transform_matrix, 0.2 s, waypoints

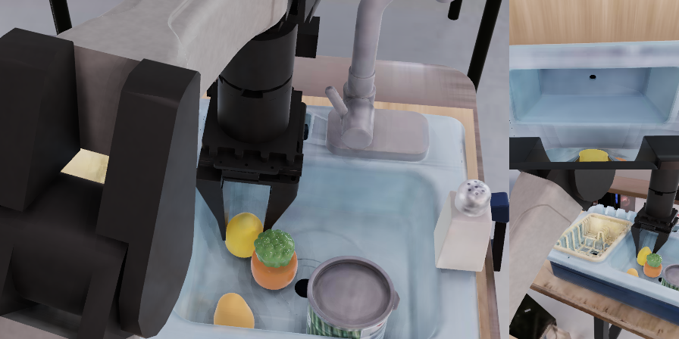R 411 -97 51, 0 4 -100, 1 -100 -4, 29. Camera -9 -156 603, 66 8 -75, 12 -99 0
matrix: 1.000 0.007 -0.001 0.411 0.007 -0.999 0.037 -0.097 -0.001 -0.037 -0.999 0.051; gripper: 0.029

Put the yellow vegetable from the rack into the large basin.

matrix: 1.000 0.007 0.015 0.414 0.007 -0.999 0.046 -0.095 0.015 -0.046 -0.999 0.051; gripper: 0.042
